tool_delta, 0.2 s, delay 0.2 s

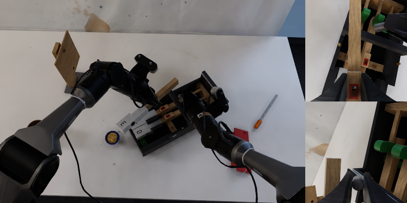R 107 714 383, -24 53 81, 43 81 -40, 13. L -6 689 373, 46 87 17, 68 -22 -70, 16. Camera 875, 0 89 46, 100 0 0

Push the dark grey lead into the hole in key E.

R455492474510505519487 L500500500500500500484
